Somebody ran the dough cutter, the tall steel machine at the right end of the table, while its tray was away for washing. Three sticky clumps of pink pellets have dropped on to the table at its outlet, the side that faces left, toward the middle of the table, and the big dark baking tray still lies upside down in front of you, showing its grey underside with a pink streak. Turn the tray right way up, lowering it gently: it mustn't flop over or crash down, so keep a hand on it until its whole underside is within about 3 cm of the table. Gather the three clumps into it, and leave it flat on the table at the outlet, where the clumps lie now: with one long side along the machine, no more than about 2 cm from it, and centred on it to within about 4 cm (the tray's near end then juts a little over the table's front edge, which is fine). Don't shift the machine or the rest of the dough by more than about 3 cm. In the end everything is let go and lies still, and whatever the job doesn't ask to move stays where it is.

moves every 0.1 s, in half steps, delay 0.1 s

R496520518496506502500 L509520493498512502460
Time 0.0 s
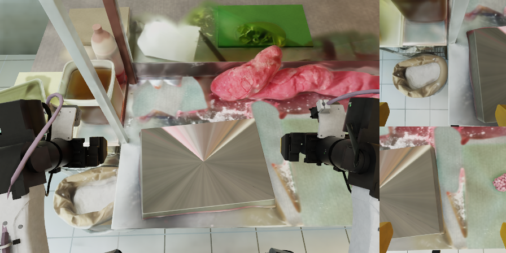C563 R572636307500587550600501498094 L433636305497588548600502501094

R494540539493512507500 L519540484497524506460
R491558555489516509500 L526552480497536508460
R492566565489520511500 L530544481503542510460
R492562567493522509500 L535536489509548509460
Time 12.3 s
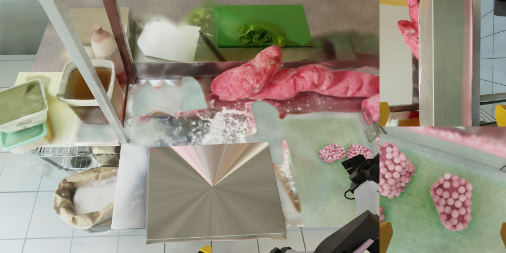C563 R643693300558578523535502406094 L513698247538527588500596471093

L506510520
L510520539498498498500
L513528557498496498500
L520524562497496494500
L535512555497500488500
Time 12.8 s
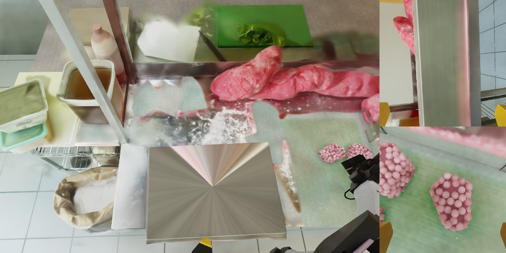C563 R643693300558578523535502406094 L512703254534527590495596473093

L543504550495502484500
L544490542495504484500
L543478536495506484500
L534456519497508486500
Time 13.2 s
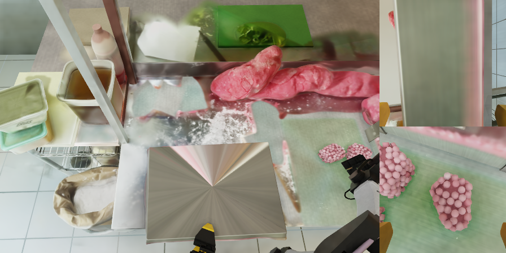C563 R643693300558578523535502406094 L515705263532527591495596473093

L523436510497508488500
L516406505503506488500
L509390509511504489500
L504374522521500492491
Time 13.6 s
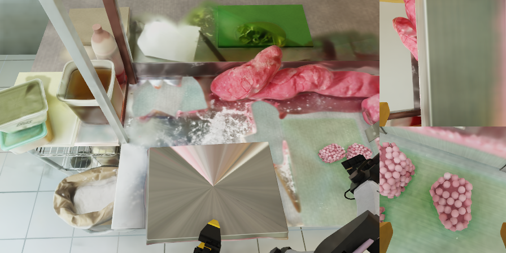C563 R643693300558578523535502406094 L519698264536528589496596472094

L503360532529498491491
L498350544533494489486
L495344555537492487490
L492340563537492483486
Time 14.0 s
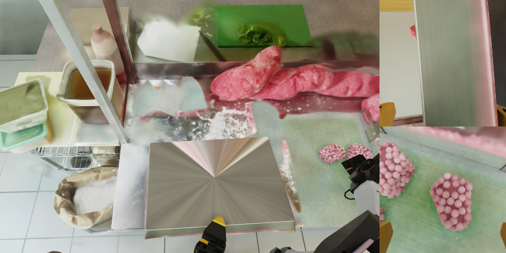C563 R643693300558578523535502406094 L520684267538521590490598482080

L492336569536492481490
L492366549528496477486
L495368551526500474490
L499364554528504473494
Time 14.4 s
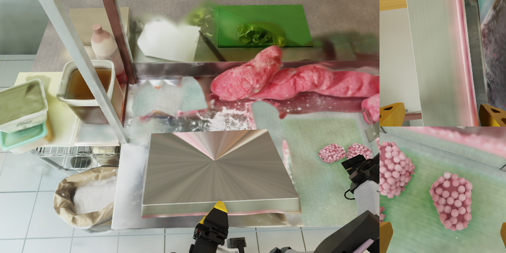C563 R643693299558578523535502406094 L520670277534509594485599496063

L498360568527506471492
L500356570529506467493
L508354568531510465489
L516348563531514463492
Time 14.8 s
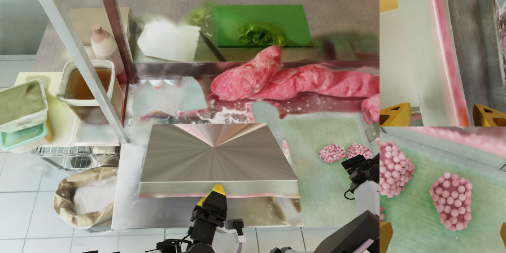C563 R643693299558578523535502406094 L518663288531503595480598503053

L516350563533516463489
L516356561535516463493
L513368553533516465489
L514380541531516467492
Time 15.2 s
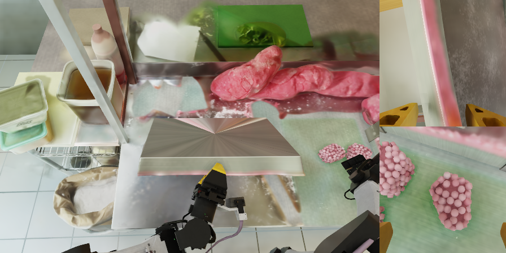C563 R643693299558578523535502406094 L518654300531497595482598509039

L513390529529516469500
L512396517527514469500
L507400513527512471494
L505402512526510472494
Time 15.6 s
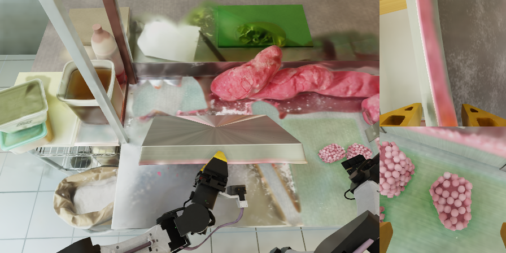C563 R643693299558578523535502406094 L520651306534494594483598512033

L503400512525510470500
L501400512525510470500
L503402512525510470500
L503406512526510472500
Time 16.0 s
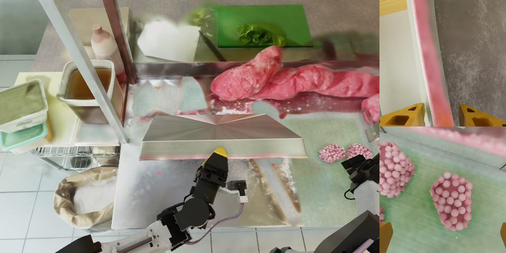C563 R643693299558578523535502406094 L520649309534492594484598514029

L501408508524508472500
L500412500524508472472
L498414496524508472472
L498420496522506476474
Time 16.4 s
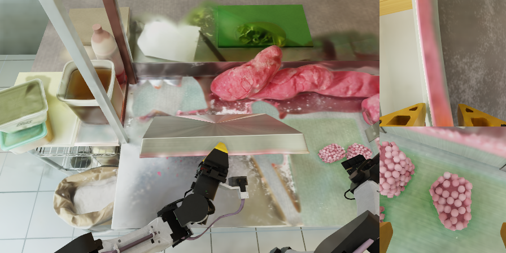C563 R643693299558578523535502406094 L521646311535489593488598516025

L498436496519506486477
L498446496517504490479
L499454494515504493480
L501460492514504495481
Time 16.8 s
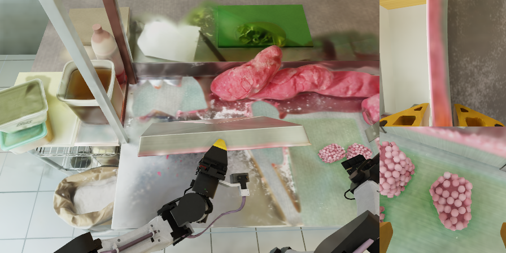C563 R643693300558578523535502406094 L520642311534483592496598520019

L503470492512504499482
L503478492508504499484
L503486494504506500485
L505492493502506500485
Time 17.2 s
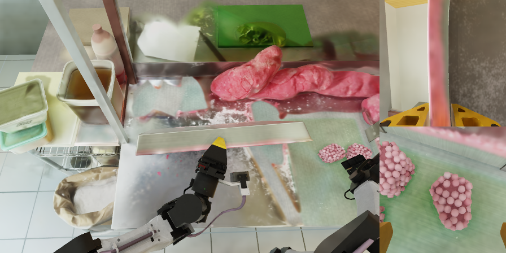C563 R643693300558578523535502406094 L520639311534479592497597524015

L504494496
L505494493
L504494496
L504496496
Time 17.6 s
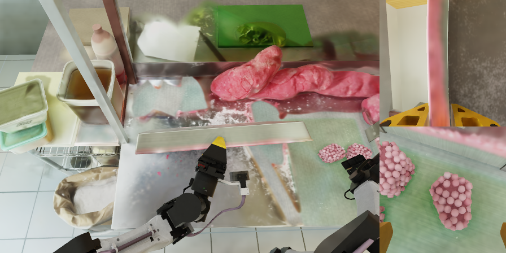C563 R643693300558578523535502406094 L520638311534478591497597524015

L504500498
hold
hold
L502480504484500495490
L501460508467500493490
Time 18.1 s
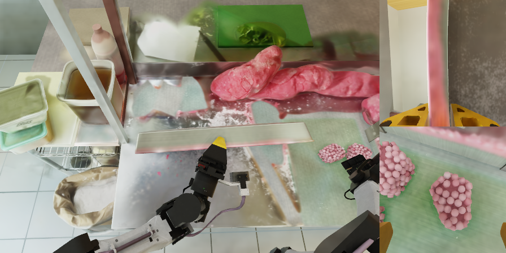C563 R643693300558578523535502406094 L520637311535479591497597523015

L501450516455500488490
L498452520448498485490
L496464526446496481490
L491470531446492479490
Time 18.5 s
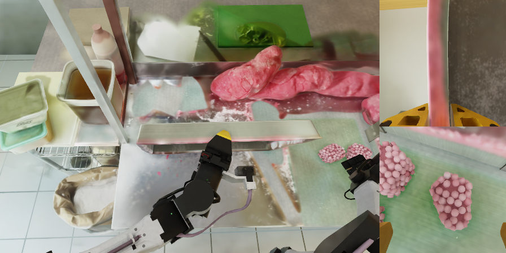C563 R643693300558578523535502406094 L523632313538499592497600503015

L485484536446486479490
L482494540448478479490
L482504548452468478490
L485510556456460476490
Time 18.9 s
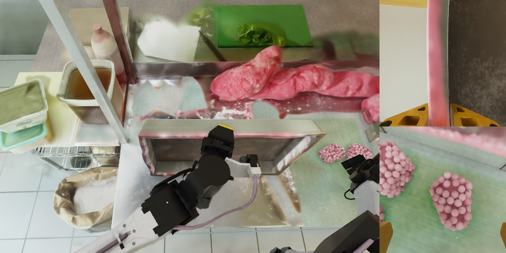C563 R643693300558578523535502406094 L523632316539529588499595469015

L483512558460454476490
L479508556462452475490
L475506555468446475490
L471504553472442474490
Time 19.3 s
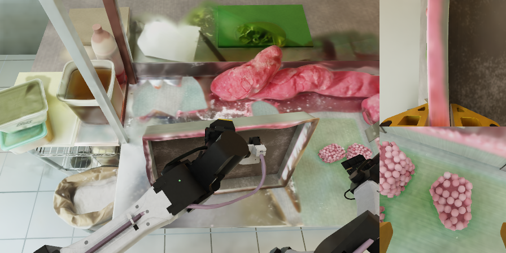C563 R643693300558578523535502406094 L524637320530548582506585448014

L469506553475438472490
L467508553479434472490
L465510555481430472490
L465510557485428471490
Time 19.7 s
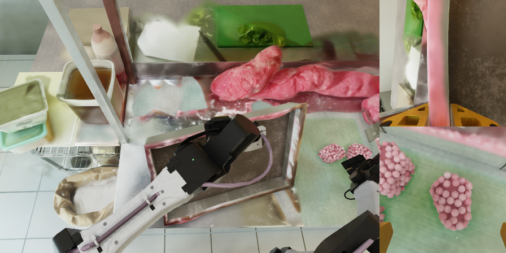C563 R643693300558578523535502406094 L522643324516565574522571433014

L463512562489426469490
L462514566491424469490
L462514568493424467490
L464514568495424466490
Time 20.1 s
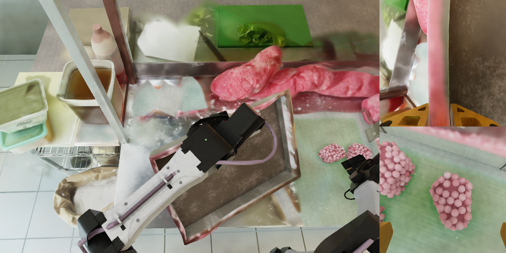C563 R643693300558578523535502406094 L520649328506575566539559429014

L467518559497424464490
L475520551499424464490
L481526538499426462490
L487530531500426460490
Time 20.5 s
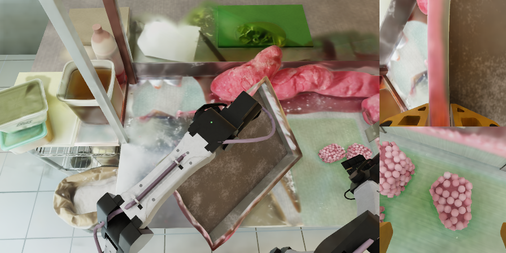C563 R643693300558578523535502406094 L517656332497582557561547436014

L490536525500426458490
L492540525502426456490
L497548516502428454490
L505560508502428452490
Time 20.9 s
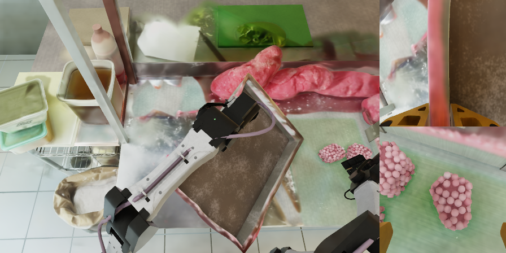C563 R643693300558578523535502406094 L516663330493587549579535449014

L518554494506434451490
L522542482510438453490
L520528476514442455490
L524522476516446456490
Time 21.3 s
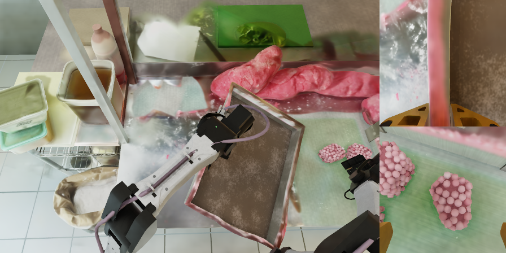C563 R643693300558578523535502406094 L517678324497592539593517467014

L531526483518448456490
L535532493520450454490
L532536499520452456490
L528536503518454458490
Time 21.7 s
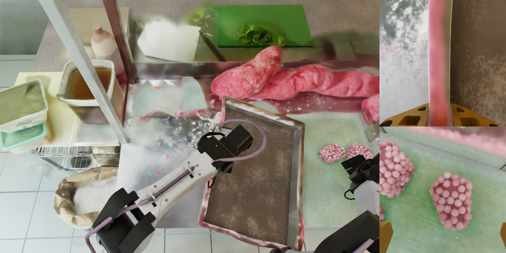C563 R643693300558578523535502406094 L520688315503594535598504480014

L521532510519460464490
L515532515519464466490
L508532519520468472490
L504532522518472476490
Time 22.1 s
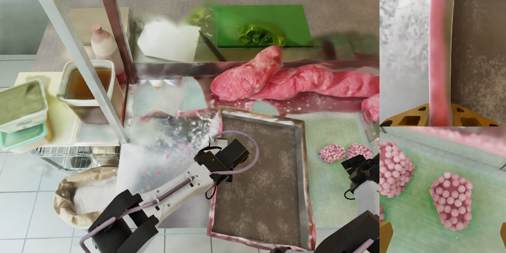C563 R643693300558578523535502406094 L522699309513593533599490490014

L503516528518474482490
L499514528519476486490
L495514529519478490490
L495518529519478490490
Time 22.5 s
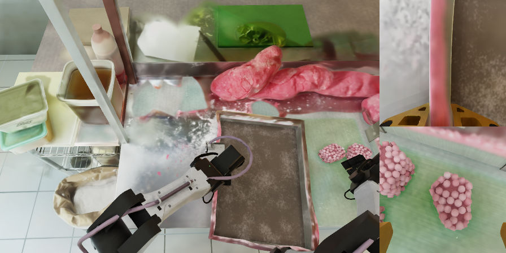C563 R643693300558578523535502406094 L523704308517593533599485492014

L493512529518478494490
L491518529518478494490
L490524527516478495490
L490530527516478495490
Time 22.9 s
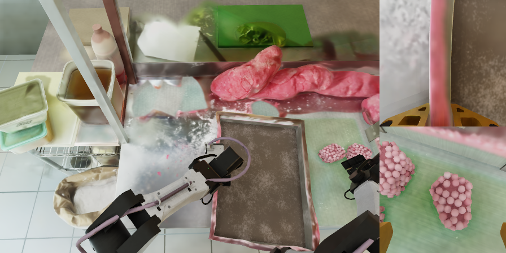C563 R643693300558578523535502406094 L523704308519592534598483492014

L488536525514478497490
L488542525512478497490
L488544523512478497490
L488544523512478497527
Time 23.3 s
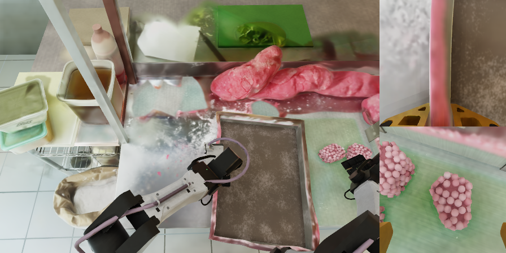C563 R643693300558578523535502406094 L523704308520591535598481492014

L488544525512478499527
L484544524510478501521
L473546517505480508500
L467552509501480512500
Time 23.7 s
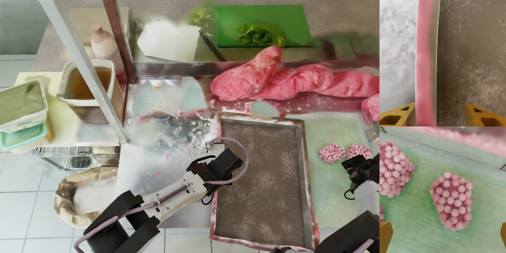C563 R643693300558578523535502406094 L526703310526588539597475492040

L465548507501482514500
L467534509503484514500
L475512512505488510500
L483502512507492507500
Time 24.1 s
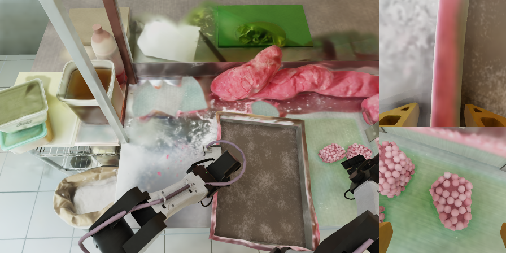C563 R643693300558578523535502406094 L524709310522589539597477497040

L485504507505494508500
L488504505503496506500
L490502503
L494502501
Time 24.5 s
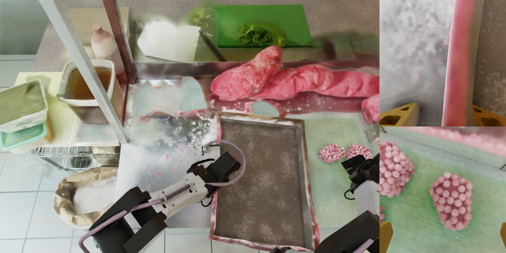C563 R643693300558578523535502406094 L523709311519589542598479500040

hold
L498502496
hold
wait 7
R516518503 L504482498498500500540
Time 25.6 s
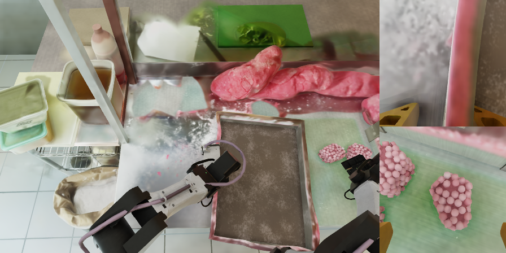C563 R643693300558578523535502406094 L522709311518589542598480500040

R530536503 L508462497500500500540
R545554504 L506438495500504500535
R555566507 L503416494502508500516
R551562511 L504390496508510495508
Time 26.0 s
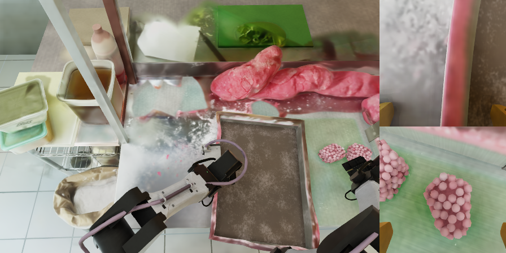C563 R646700299556580521533502406094 L522708310515590540599483500093

R548550518502496496500 L510366501513514489500
R546542522503496494500 L508372503518524482500
R544540522503496492500 L502390504522532480500
R540522520505496491460 L496420500522542480500
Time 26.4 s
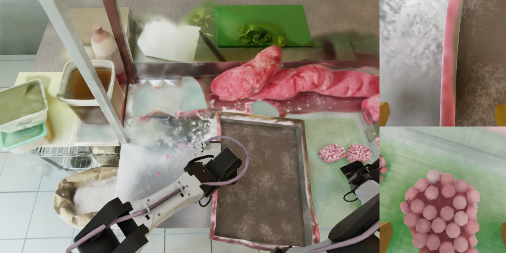C563 R650709299554581521534501406094 L521694309521588543598481491093

R534506519505498491460 L490446501524548480500
R530494515505498491460 L495456507528552475500
R527496512503498492460 L505450510531554471500
R525498510501498494460 L513442511537558464500
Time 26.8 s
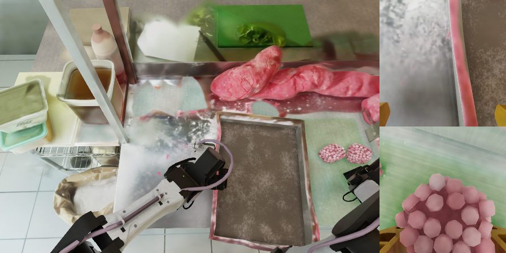C563 R651710300555581522534502406052 L513695306531586540594479473093

R525498512501498494460 L517436514539560462500
R521468510501500494460 L519436514541558464500
R513438509 L523436514539556464500
R505426506 L529436513537548466500
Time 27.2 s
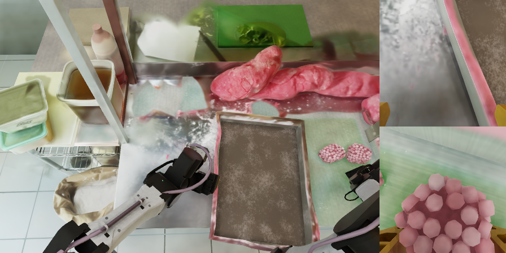C563 R653709301556580523535502406051 L509696306545580539585474454093

R490406505500500500490 L527436512537548468500
R478388504 L525438512539548468500
R476388504502502500490 L523438510537544468500
R457398512 L523440510537544468500
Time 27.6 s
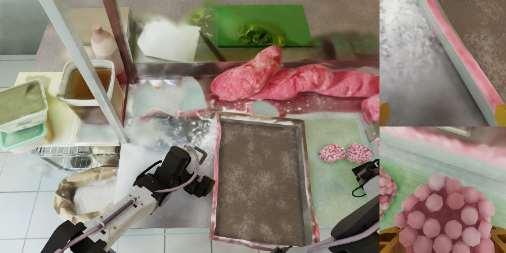C563 R654701302556580522535502406051 L508697306558574535573472438093

R434418520498504502490 L525440510537546468500
R424434521496504504490 L523444508537544470500
R417446520496506502490 L521454506536544473500
R419452515498510500490 L518468504534546473500
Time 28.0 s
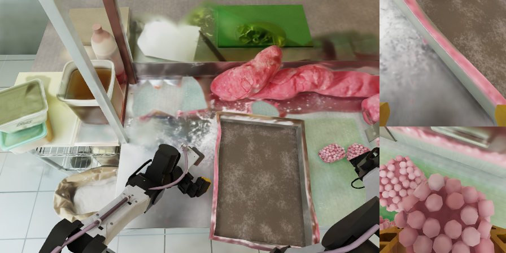C563 R645692308553582523537502407051 L507695307570565531559473424093

R421458513500512498490 L518476504532544475500
R417464516500512498490 L518482502532544475500
R417468514500512498490 L522480502534546475500
R419472510500512496490 L522480502534546475500
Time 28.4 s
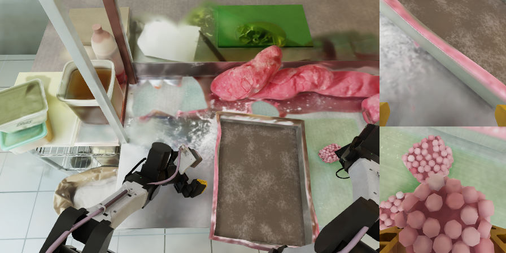C563 R634690314552582523537502407051 L507698307577559524547474415093

R418474508500514496490 L522484504534546473500
R418474508500514496490 L525482506536546473500
R422474503498514496490 L527480510536544473500
R424474505498514496490 L528476516537544470500
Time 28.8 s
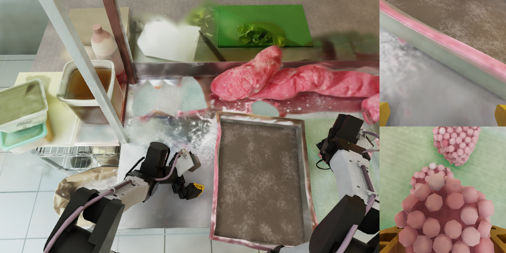C563 R620691320551583523537503407051 L507704306583554513530476408093

R424470507500514496490 L530472521539544470500
R431472510499514494490 L528470524539542470500
R429478511497514494490 L526474520537542470500
R428486509493514495490 L524480516535544471500
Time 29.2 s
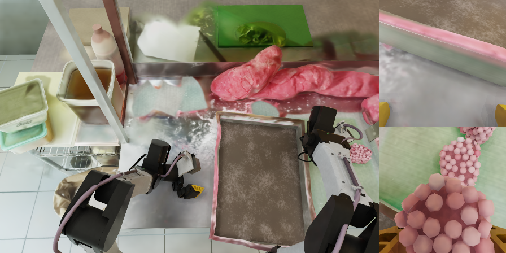C563 R607689325550583524537505407051 L509708307588548504513483402093

R432494506492514497490 L521486512531542471500
R432510502490514497490 L514482505522532476500
R432518500489514495490 L510478497514522481500
R438522498489514495490 L508476495507514485500
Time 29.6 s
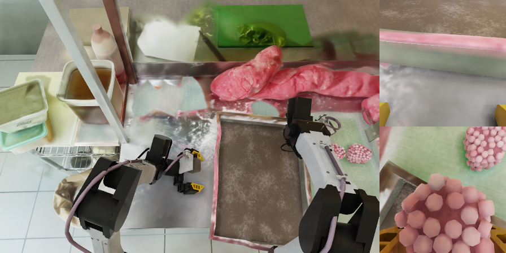C563 R593689332549584524535506407051 L512709309591541495497496400093

R447536495489512493490 L506474497505510488500
R461542492491512493490 L506474501505510488500
R481532486491510491490 L506474501503508488500
R491532485493508491490 L506476503503508488500
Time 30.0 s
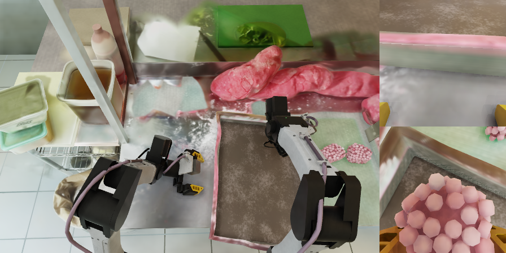C563 R585697335548585520533504406051 L512709308591540493494497400093

R497530486497508488490 L504480504501504490500
R499534486497506488490 L502488502501502494500
R496538480493504489490 L502496500
R500530476491504489490
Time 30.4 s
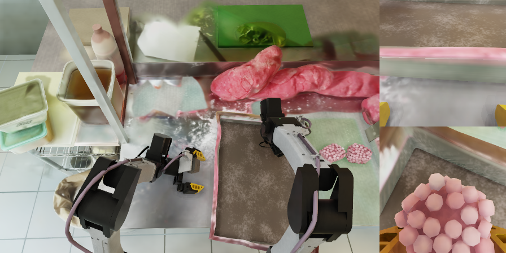C563 R584701336548585521532506405051 L512706309593536492492498400093

R502524476491504489490
R504522474493504489490
R503524472491504489490
R503528470489504489490
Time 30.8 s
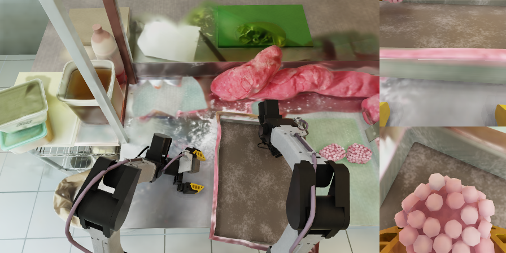C563 R583704337548585522531507405051 L512706309593536492492498400093

R503528472489502489490
R503526470491502489490
R503520470491502489540
R503514472491502489540 L500502498
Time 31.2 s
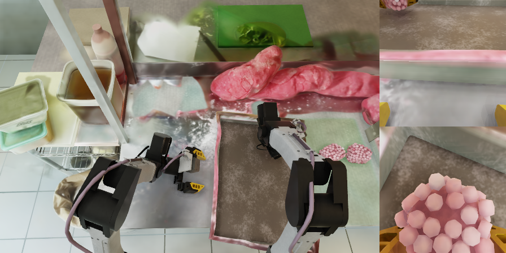C563 R583707337548585522531507405054 L513706309593536492492499400093

R502510474489502489537 L500504496
R501512470487502489507 L500504496
R501512468487502489500 L500504496
R501512468487502491500 L498504496
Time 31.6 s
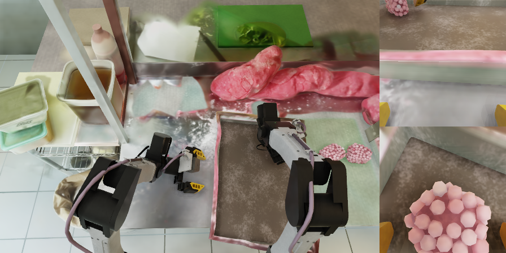C563 R584707337550584523531507405094 L513706309593536492492499400093

R501512468487502493500 L498504498
R502510474489502495500 L498502498
R502508480492502497500 L500502496
R501504484494502499500 L500502498
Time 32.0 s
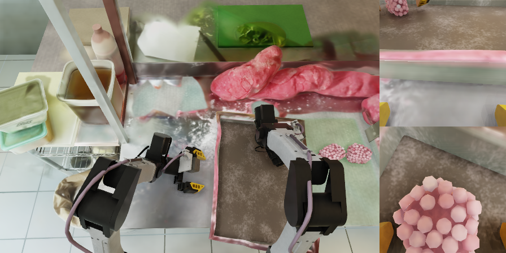C563 R584707335553583520530504405094 L513706309593536492492499400093

R499504490 L498502498
R499502494
hold
hold
